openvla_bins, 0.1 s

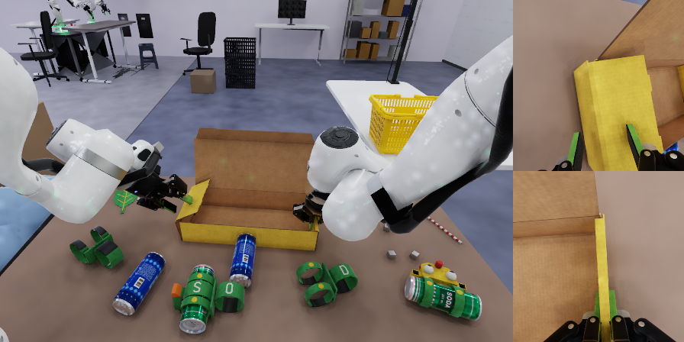R 161 150 808, 2 61 79, 100 5 -6, 10. L -210 93 803, 55 50 67, 83 -43 -37, 58. Camera 595, 1 -84 -54

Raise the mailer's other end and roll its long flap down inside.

128 128 128 128 128 128 0 132 129 128 128 124 134 169
